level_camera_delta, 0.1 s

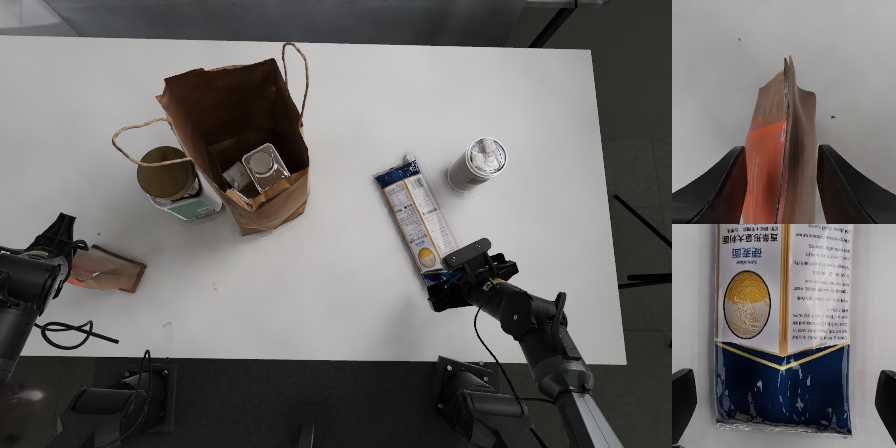R 241 697 23, -12 96 27, 91 0 41, 99. L -440 590 38, -49 86 16, 31 0 95, 35. Camera 747, 2 99 17, 100 -2 0

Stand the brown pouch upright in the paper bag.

R500500500500500500501 L500500500500500500465
